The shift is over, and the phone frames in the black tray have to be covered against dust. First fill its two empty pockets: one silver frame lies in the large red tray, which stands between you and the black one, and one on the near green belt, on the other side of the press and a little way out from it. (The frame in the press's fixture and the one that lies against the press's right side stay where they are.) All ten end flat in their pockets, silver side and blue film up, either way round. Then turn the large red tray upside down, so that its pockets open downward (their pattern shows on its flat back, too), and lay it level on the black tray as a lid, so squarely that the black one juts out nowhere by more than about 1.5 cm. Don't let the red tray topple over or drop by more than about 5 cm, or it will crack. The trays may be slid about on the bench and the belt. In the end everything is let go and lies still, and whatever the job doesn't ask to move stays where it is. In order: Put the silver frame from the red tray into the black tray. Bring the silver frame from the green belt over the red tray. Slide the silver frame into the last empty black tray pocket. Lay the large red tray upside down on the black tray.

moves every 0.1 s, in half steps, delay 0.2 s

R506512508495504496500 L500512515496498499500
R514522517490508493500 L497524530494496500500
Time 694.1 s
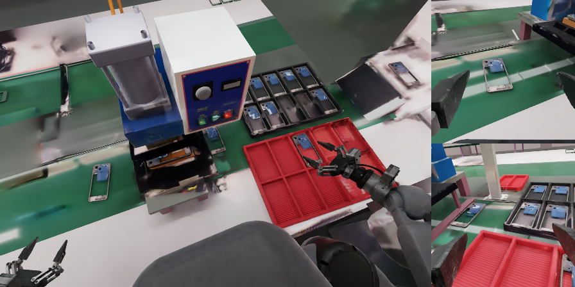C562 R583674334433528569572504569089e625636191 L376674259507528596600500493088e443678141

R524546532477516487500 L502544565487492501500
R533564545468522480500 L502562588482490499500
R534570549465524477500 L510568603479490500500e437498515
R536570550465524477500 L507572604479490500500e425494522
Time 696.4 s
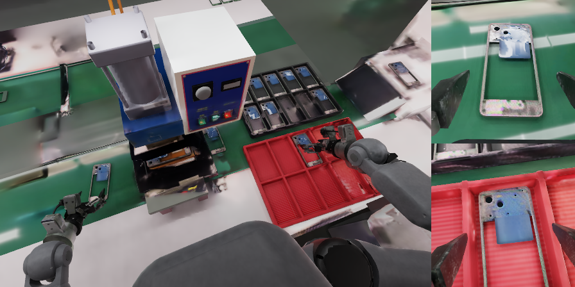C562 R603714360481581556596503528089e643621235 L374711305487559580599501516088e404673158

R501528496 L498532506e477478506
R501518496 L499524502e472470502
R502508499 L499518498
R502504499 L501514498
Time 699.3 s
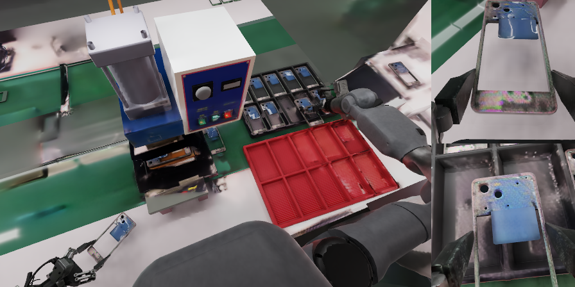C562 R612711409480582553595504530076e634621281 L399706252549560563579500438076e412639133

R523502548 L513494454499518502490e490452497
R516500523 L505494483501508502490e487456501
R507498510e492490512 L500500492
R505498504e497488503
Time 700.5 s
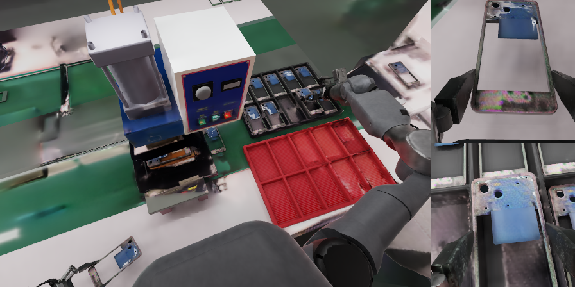C562 R616712423481582554595503530076e626621295 L404705238560560552566500424076e412632132

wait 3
R500508500
R500514500
R502528499
R500536500
R498540499
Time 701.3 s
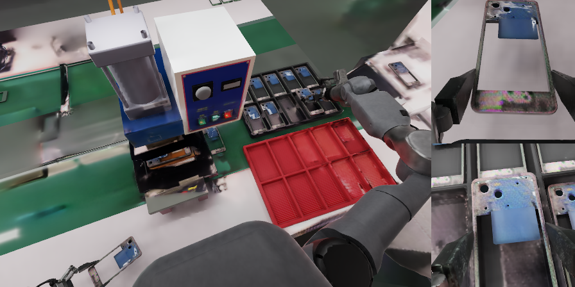C562 R617713423481581555596503529076e625621296 L404705238560560552566500424076e412632132

R501536498
R501526498e490494514
R500518500e490490512
R500508500
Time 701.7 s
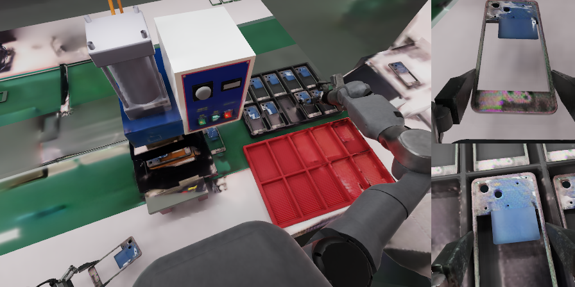C562 R617719423480581555596503529076e624622297 L404705238560560552566500424076e412632132

hold
R498500501500500500514
R498500501500500500506
hold
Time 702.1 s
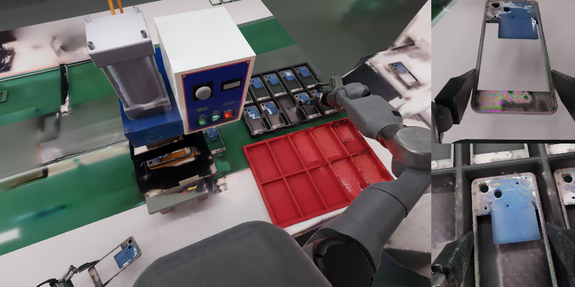C562 R617721423481582554596503529076e623621298 L404705238560560552566500424076e412632132

hold
hold
hold
R498490501 L515500504500502500490
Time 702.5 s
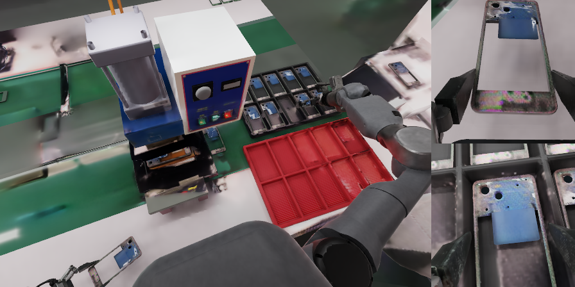C562 R617721423481582554596503529081e623621298 L404705238560560552566500424076e412632132

R498480501 L530500511
R498450499 L565502521500506500490e494472500
R502426499 L590502528501508498490e491468502
R482428468501488502507 L612502530499512498490
R459444432501476502507 L615502533498510499490
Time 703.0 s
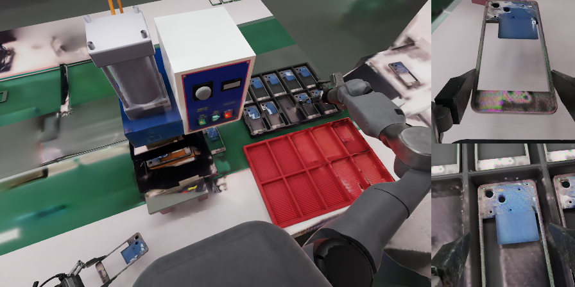C562 R616715423482583553595502530081e625620296 L411705242561560552564501423076e411630132

R446468397501468502505 L619498536501510498490
R434480383501462502500 L619498536501512498490
R430488376501458504500 L617498536499512498490
R427484377501458504500 L617496536499510498490
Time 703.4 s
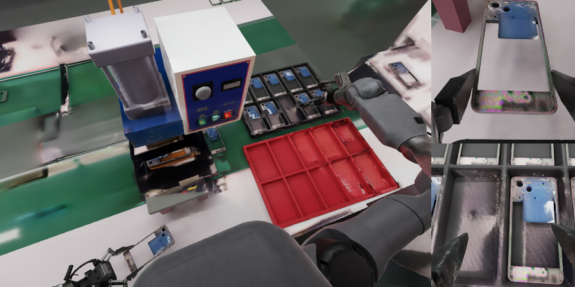C562 R609706408473583549588501547087e633619283 L433706250564560548560501420076e408628134

R433482379501460502500 L615498533500510500490
R431482380501460502500 L615498533500512500490
R431484378501460502500 L617496534501512498490
R432484376501460502500 L615498533499512498490e397490626
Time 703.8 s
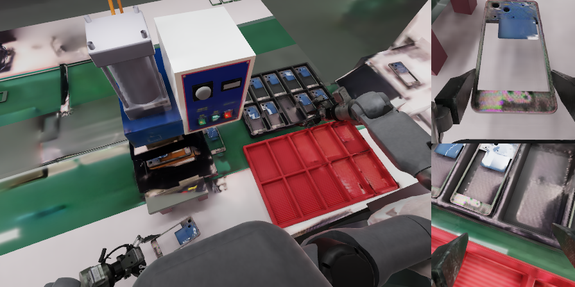C562 R596705383459583538570502571087e640624265 L455706259566560544555501416076e397628144

R434486375499460502500 L614498529499512498490
R436488375499460502500 L613500528500512500490
R436488377499460502500 L612502524498512501490
R436490375500460500500 L610506521498514501490
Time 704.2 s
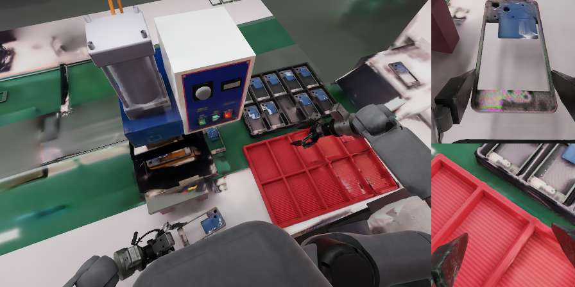C562 R582702359449582525547502588087e643627252 L477705268570559541550501413076e377624174

R434488375500458500500 L613504526500514500490
R435488373500458500500 L611502532500512500490
R436488375500460500500 L608502537500510500490e550548664
R436490375500460500500 L607500539501510498490e560550644
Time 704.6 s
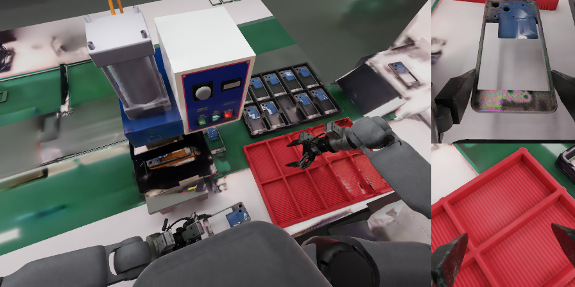C562 R571700337444582510522503597087e643628243 L497705274572560536544501410076e370615223

R436490375500458500500 L595500538501508498490
R437488373500458500500 L581502536502506501490
R440490383500462500500 L554502528
R444490390500464500500 L534502520502504501490
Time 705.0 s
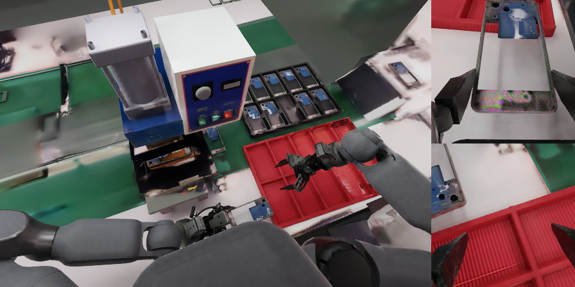C562 R556698310444582492489503599087e643627235 L520705281575560530538500407076e382623254

R461494420500474500500e502472494 L511504512
R475496449500484500500e501470498 L502504507
R493500475498492499500 L497504503e506486508
R496500491 L498504501e506486508
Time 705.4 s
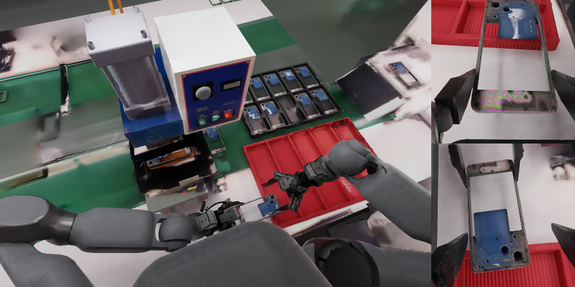C562 R547696291446582480468502595087e643624233 L526705284575559529536500407076e388625262

L496504505
L497502503
hold
hold
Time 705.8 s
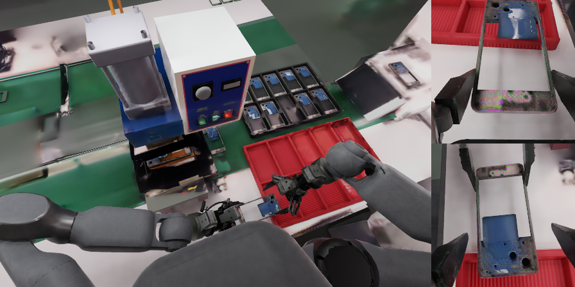C562 R546696289447582478466503594087e643623234 L526705284575559529536500407076e389624263

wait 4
R495508496
R490518493
R476536483500502500500
R467548476
R476542474
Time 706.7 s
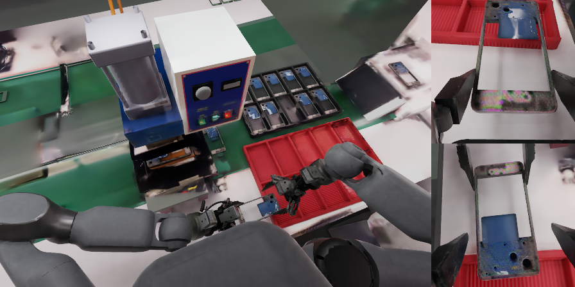C562 R545697289447582479466502594087e643622234 L526705284575560529536501407076e389624263

R487534482
R494522492
R498514493
R501508498500500500476
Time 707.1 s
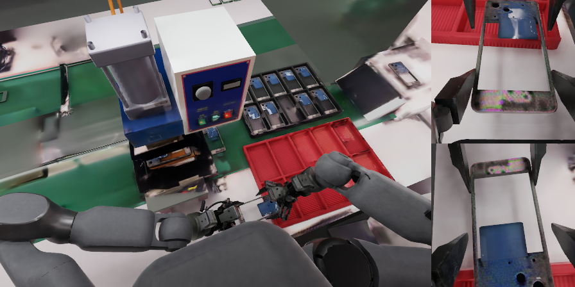C562 R540706287446582480467502594087e643621237 L526705284575560529536501407076e389624263

R501504498500500500476
R500502500500500500482
R501502498500500500488
R501502498500500500488
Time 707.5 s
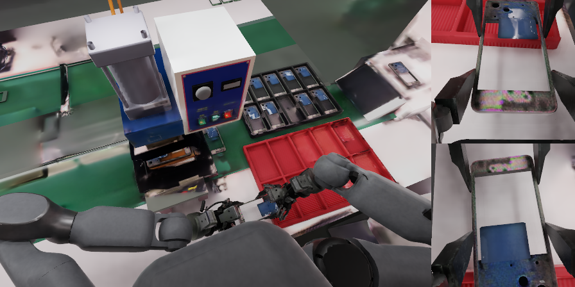C562 R540707286446582479467502594076e643621238 L526705284575560529536500407076e389624263

R501502498500500500488
L502500501500500500514
L502500501500500500512
L500500500500500500510
L500502500
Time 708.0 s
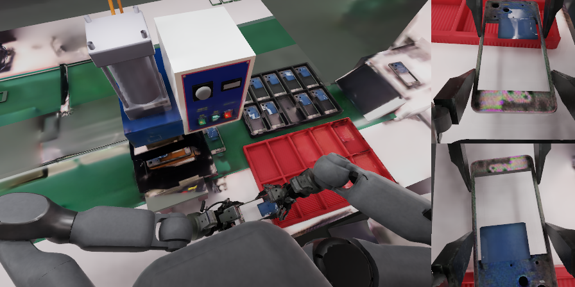C562 R540707286446582479467502594076e643621238 L526705284575560529536500407080e389624263

hold
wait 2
R516498509 L487500494
R533496516 L474498490
R568496538501504498490 L443494480
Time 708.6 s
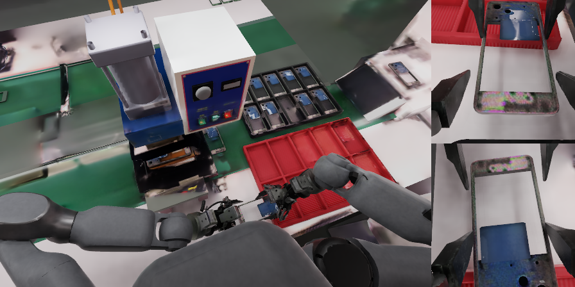C562 R541707286446582479466502594076e643621237 L526706285575560529536501407087e388623262

R591494553501506498490 L423492470
R591498582502520499490 L412492466
R579500602502530499490 L411492464
R563504620502540501490 L418492468
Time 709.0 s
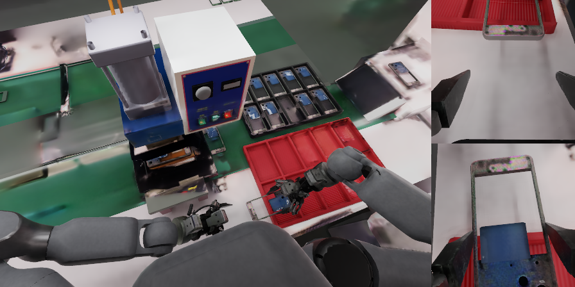C562 R554706292446582480469503595076e643621233 L514705281575560529535501406087e380618249

R551506633500548500490 L427492473
R546508636501550498490 L451494482
R544508636501550498490 L470496489e487500436
R542506635500550500490 L487496494e494504465
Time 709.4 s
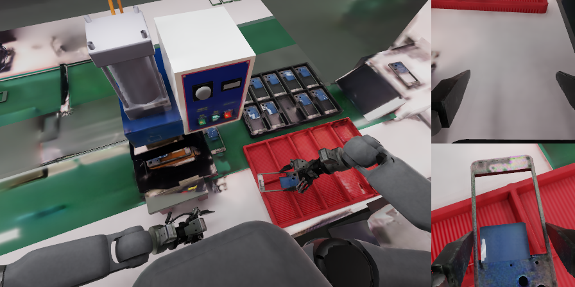C562 R565707316443582497498503600076e643622236 L498704275575560529535500406087e371613226

R542508635502548501490 L496498499
R544508636502548499490 L501498498
R543508633501550498490
R543506633500550500490
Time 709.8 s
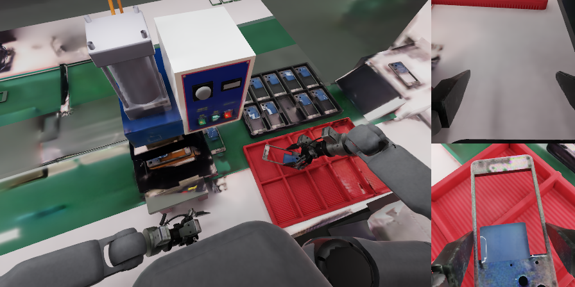C562 R574709343445582518534502594076e643624245 L495703274575560529536500407087e370613220

R543506633500548500490
R545508634501548498490
R540506634501548498490
R541508633501548498490
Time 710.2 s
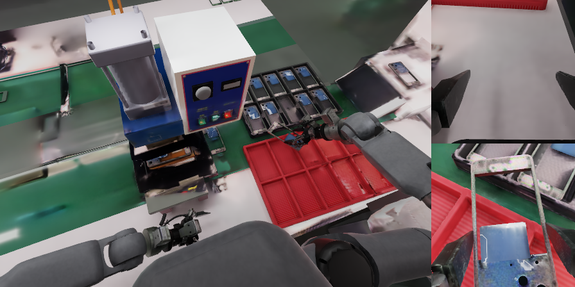C562 R581710366453581534562503578076e642624255 L495703274575560529536500407087e370613220

R543508633501548498490
R542508622499544498490
R538506615499542498490
R526506582499528496490
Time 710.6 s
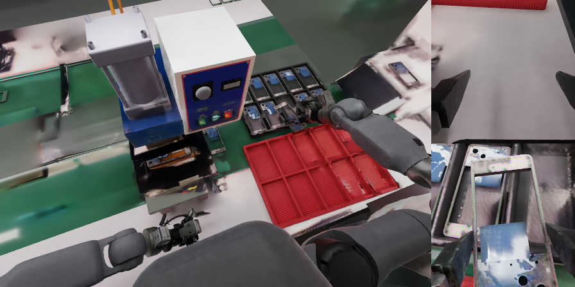C562 R590711396470581550588503547076e637621274 L495703274575560529536500407087e370613219

R516506553501516496490
R510504524501508498490
R504502509
hold
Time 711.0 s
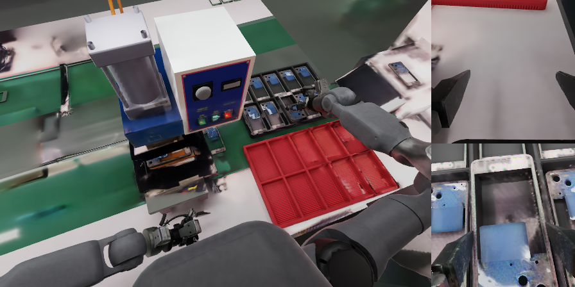C562 R595712410480582554595502531076e632619286 L495703274575560529536500407087e370613219

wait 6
R501506498
R499512496
R499522496
R499532496500502500490
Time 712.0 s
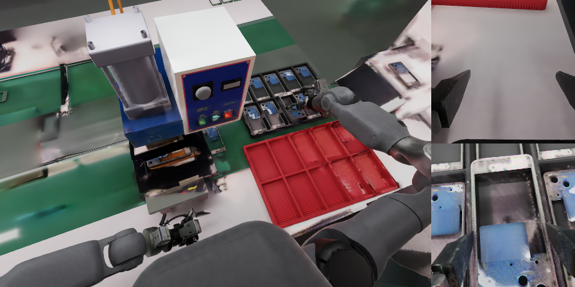C562 R595713411481582555595502530076e631619287 L495703274575560529536500407087e370613219

R499536496
R501534496
R502524499
R502516499
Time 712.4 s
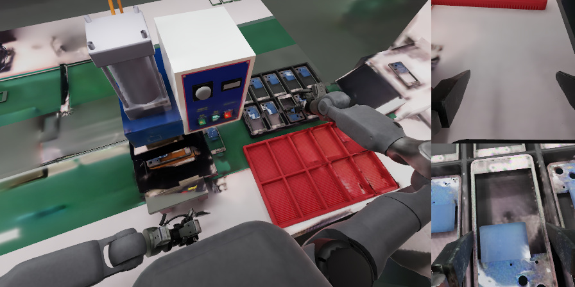C562 R595718410482581555596502529076e631619288 L495703274575560529536500407087e370613219

R500506500
hold
R498502499499498502514
R498502499499498502506
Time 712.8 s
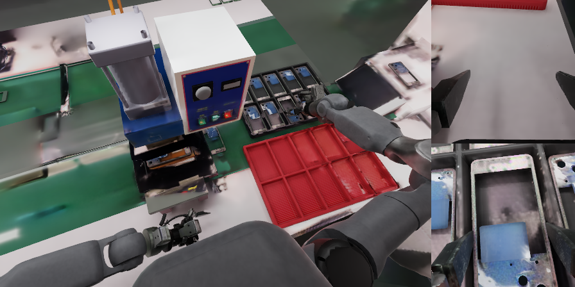C562 R595721410482582555596502529076e630620289 L495703274575560529536500407087e370613219

hold
hold
hold
hold
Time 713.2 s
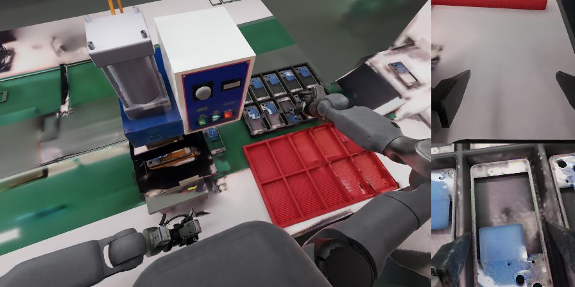C562 R595721410481582555596502529082e630620289 L495703274575560529536500407087e370613219

R498492499
R498482499
R498454499
R499430502
R500434492500484494460
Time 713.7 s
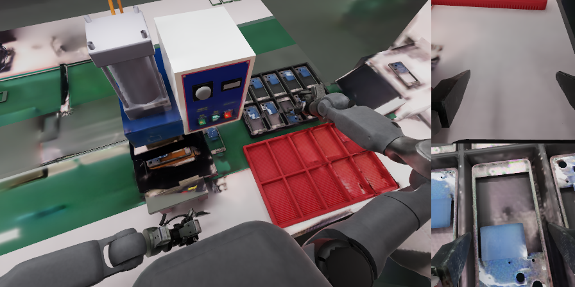C562 R595719410481582554595502530082e630619288 L495703274575560529536500407087e370613219

R500454479496464486460
R502478465490452483460
R505490460489446480472
R508500457488444478484
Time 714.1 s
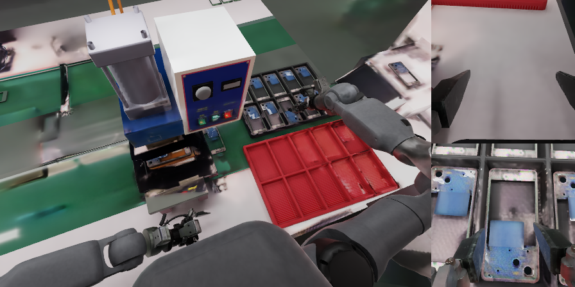C562 R594710407479585549590498543053e632619285 L495703274575560529536500407087e370613219

R504500457488442478492
R501498459488442478500
R501498459488442478500e483470524
R501498459488442478500e482468526
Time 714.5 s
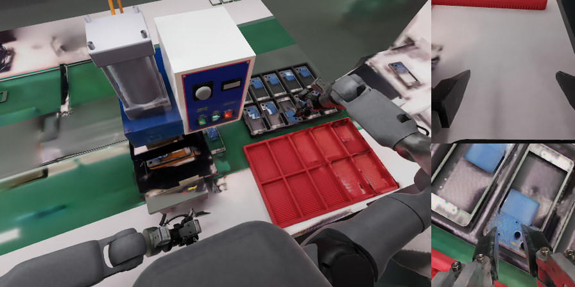C562 R596710396477593529559490580026e631616287 L495703274575560529536500407087e370613219

R506498458487440473500
R504500457488440476500
R500500456488440476500
R500502458488446478500
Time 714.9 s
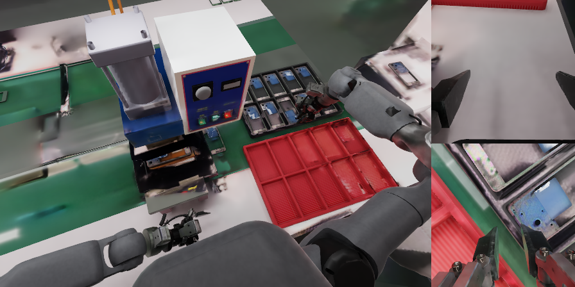C562 R597711388483598513522491597026e628612291 L495703274575560529536500407087e370613219

R496500463489450480500
R497500474491466487500
R497500482496478493500
R500498494499490496500
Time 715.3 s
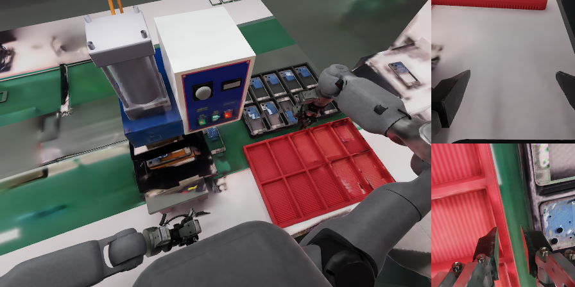C562 R598711379498600499479500598026e625609295 L495703274575560529536500407087e370613219

R497498497
hold
hold
R501506498
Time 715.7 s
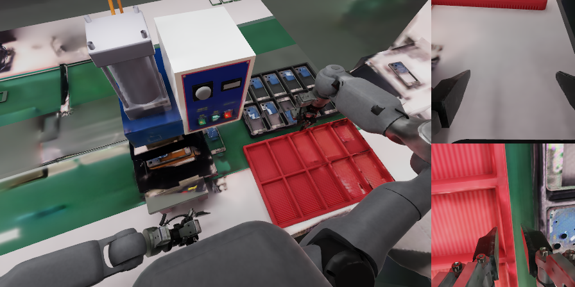C562 R598711378501600498472502596026e625608295 L495703274575560529536500407087e370613219

R501514498
R501530498
R503542497
R503540497
R505534497
R502522499
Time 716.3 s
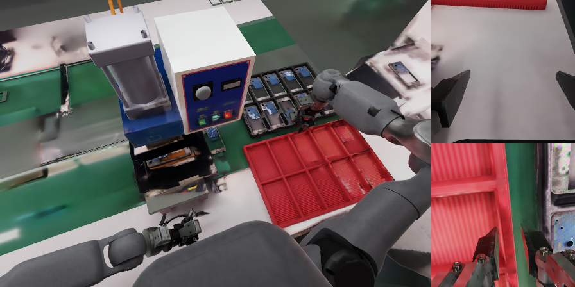C562 R598717378501600499472502596026e624609296 L495703274575560529536500407087e370613219

R502516499
R502508501500502500474
R502504501500502500474
R502500501500500500483e494492505
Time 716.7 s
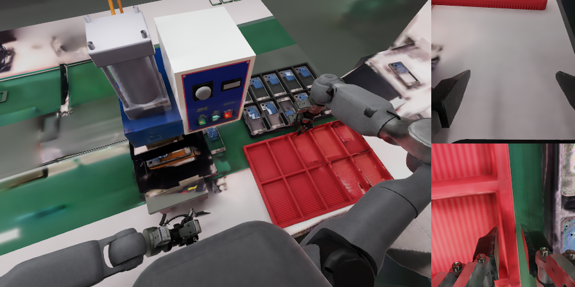C562 R598721377501600498472502596022e623609297 L495703274575560529536500407087e370613219

R502500501500500500488e494492505
R502500501500500500488
R502500501500500500488
hold
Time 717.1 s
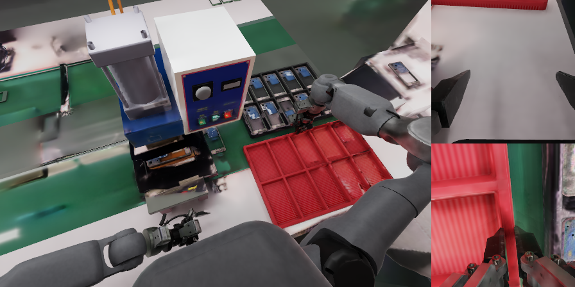C562 R598721377501600498473502596012e623609297 L495703274575560529536500407087e370613219

R502486501504500501490
R501472498508500502490
R499436496517500507490
R498408493524500509490
R493378494533500514490
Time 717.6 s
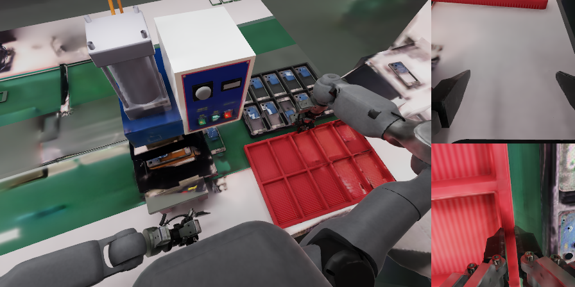C562 R599717377501600502472498596012e626610292 L495703274575560529536500407087e370613219

R487362494539500517490
R491354495543500519490
R497352497543498517490
R502352501545498517490
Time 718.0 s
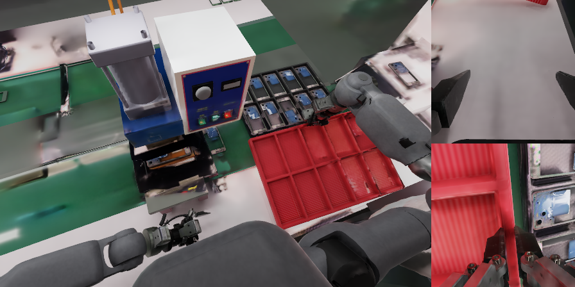C562 R601699375496598520473480594012e637621274 L495703274575560529536500407087e370613219

R507352504547498518490
R507354510547500518490e498550448
R508354517547500516490e498530456
R512366516548500514490
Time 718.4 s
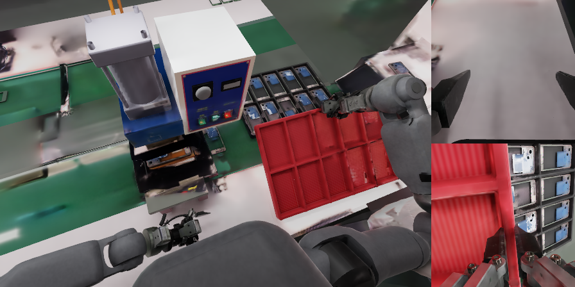C562 R603667376485585551477447582012e639643258 L495703274575560529536500407087e370613219

R515374515548500514490
R510384522550500514490
R506388531549500516490e492528471
R499402548547498516490e495516480
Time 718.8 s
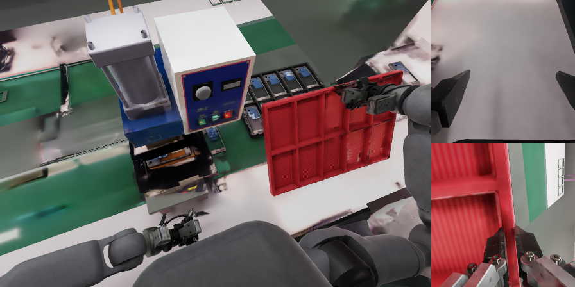C562 R606641380478561576483421559012e638650251 L495703274575560529536500407087e370613219

R497414562546498513490
R490438578544500515490
R485454589544500515490
R473482607544498515490
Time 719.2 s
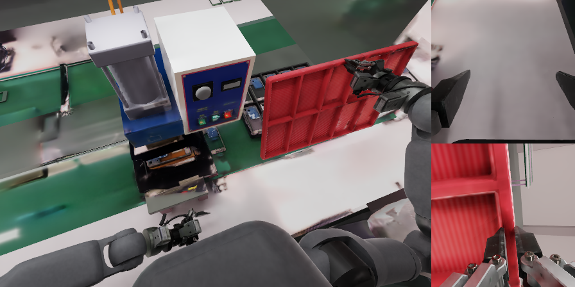C562 R606621391473529592492404528012e637654248 L495703274575560529536500407087e370613219

R463498622542496514490
R453522628538498513490
R451530625536498512490
R467532578519498506490
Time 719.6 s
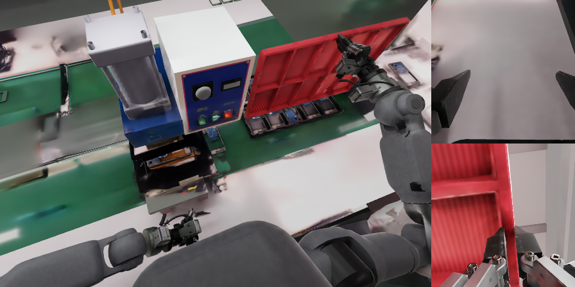C562 R601614413472493596503400494012e637651255 L495703274575560529536500407087e370613219

R481540557515500500490e503386568
R484524547517500505490e485300594
R482534541511500497490
R475552536509500490490
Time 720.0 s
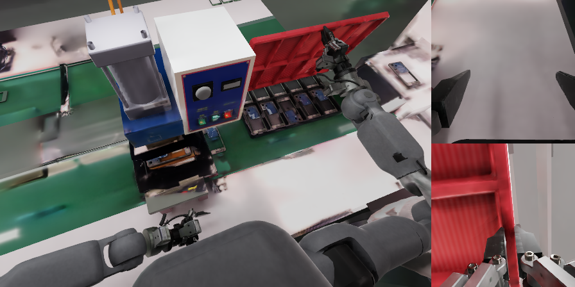C562 R596618428472475593511403477012e638636268 L495703274575560529536500407087e370613219

R477566535511500497490
R481562530509500498490
R483552522509498498490
R492528512508498500490
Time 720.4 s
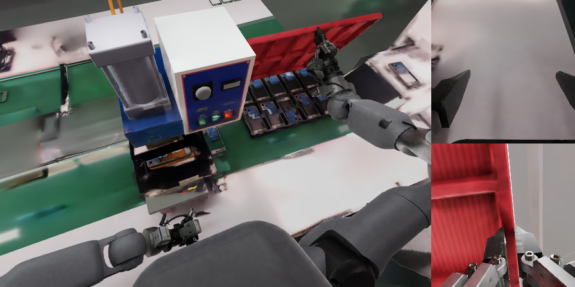C562 R594625435474464589513407466012e627606291 L495703274575560529536500407087e370613219

R493516508
R496504505
hold
hold
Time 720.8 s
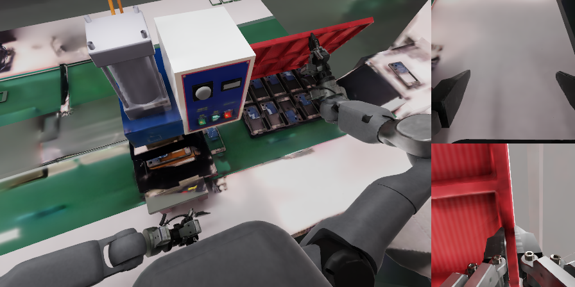C562 R592630438473460588513408462012e621607299 L495703274575560529536500407087e370613219

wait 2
R501494498500500500529
R502488494500500500529
R504484493501502502525
R506486493501502502508
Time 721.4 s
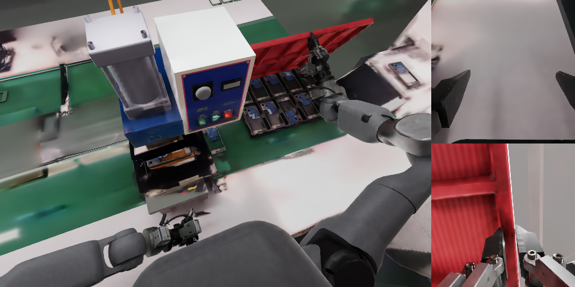C562 R591630438473460588513408462023e621607300 L495703274575560529536500407087e370613219

R506498485498500499500
R511506478494500498500
R520522458488502499500
R524530440486502498500
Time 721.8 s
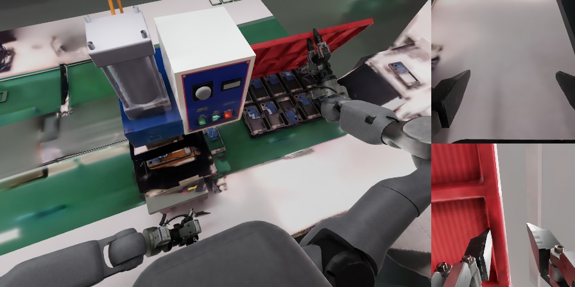C562 R591628436473460588512408462039e622606297 L495703274575560529536500407087e370613219

R530544425482502499500
R530552419479502500500
R534550418481504507500e533718328
R541538416486504506500e505626366
